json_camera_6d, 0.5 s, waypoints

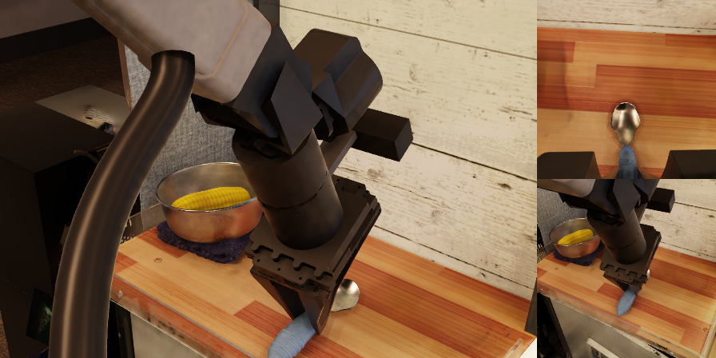R 33 119 628, 28 61 74, 80 28 -53, 17. Camera 408, 0 -89 -45
{"arm": {"position": [0.033, 0.119, 0.628], "rotation": [0.531, -0.744, 0.405, 0.798, 0.278, -0.534], "gripper": 0.017}}

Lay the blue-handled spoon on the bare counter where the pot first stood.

{"arm": {"position": [0.040, 0.078, 0.616], "rotation": [0.511, -0.777, 0.368, 0.799, 0.271, -0.537], "gripper": 0.000}}
